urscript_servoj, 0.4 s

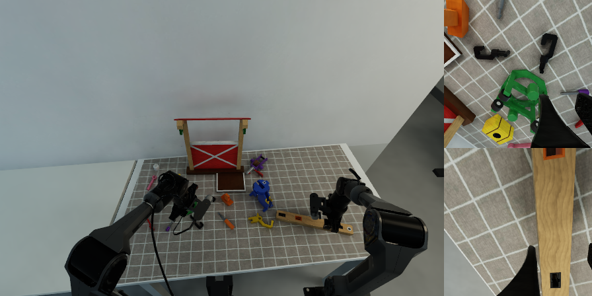R joints -13 95 -49 1 49 -86, 250 -378 49, 1 -1 -100, 96 -29 1, 48. L joints -28 93 -69 5 62 87, 300 151 113, 16 0 -99, -82 56 -14, 31. Camera -101 43 889, 67 -4 -75, -6 -100 0
servoj([-0.2345, 1.6607, -0.8596, 0.0159, 0.8486, -1.4939]) # right
rq_move(131) # right
servoj([-0.4958, 1.6157, -1.1966, 0.0915, 1.0901, 1.5245]) # left
rq_move(175) # left

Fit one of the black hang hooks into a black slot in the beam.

servoj([-0.5347, 1.8094, -1.2367, 0.1183, 1.0645, 1.6665]) # left
rq_move(179) # left
